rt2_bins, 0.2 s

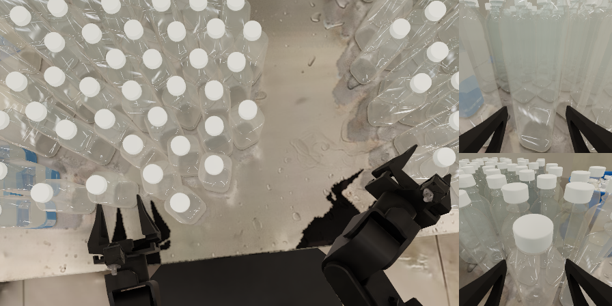R 334 -302 147, 64 -72 -26, -75 -66 -2, 66. L 326 208 70, 99 12 -7, 12 -99 1, 65. Camera 267 23 872, 16 -2 -99, -10 -99 0

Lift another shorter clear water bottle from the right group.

0 131 125 124 128 129 129 87 113 120 130 128 129 120 88
